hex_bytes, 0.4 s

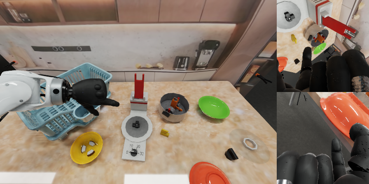R 341 604 -41, -35 -26 90, 10 -96 -24, 36, tips -9 -131 187, -9 -169 186, -10 -141 106, 3 -138 95, 18 -131 88. L -133 357 283, 16 98 8, 89 -18 42, 64, tips -25 116 187, -20 195 186, -14 141 92, 4 140 85, 17 139 82. Camera 615, 0 71 70, 100 0 0

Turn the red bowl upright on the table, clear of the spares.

8027BC9578028047F29ED8008008008008008008008008008008008008008008008008008008008008004D3800800800800800800800800800800800800800800800
